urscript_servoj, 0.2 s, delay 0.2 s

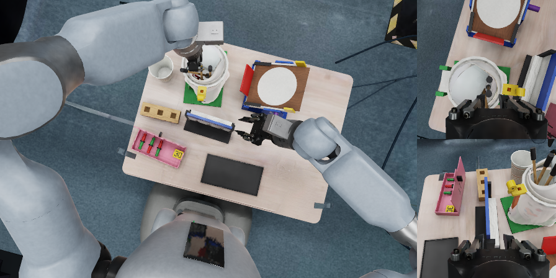R joints 2 36 -52 112 39 -40 -36, 378 -35 224, 4 54 -84, 100 -9 -1, 34. L joints -68 -75 128 -89 -92 26 35, 516 126 288, 4 -13 -99, -96 -26 0, 24. Camera 273 36 1138, 4 1 -100, 26 -97 0
servoj([0.0384, 0.6242, -0.9132, 1.9544, 0.6781, -0.7027, -0.6309]) # right
rq_move(172) # right
servoj([-1.1885, -1.3127, 2.2254, -1.5482, -1.6125, 0.4479, 0.6174]) # left
rq_move(196) # left

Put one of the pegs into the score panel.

servoj([0.5067, 0.8422, -1.4272, 1.9497, 1.0590, -0.7247, -0.3222]) # right
rq_move(171) # right
servoj([-1.3185, -1.1851, 2.2518, -1.7743, -1.7467, 0.5100, 0.4529]) # left
rq_move(195) # left
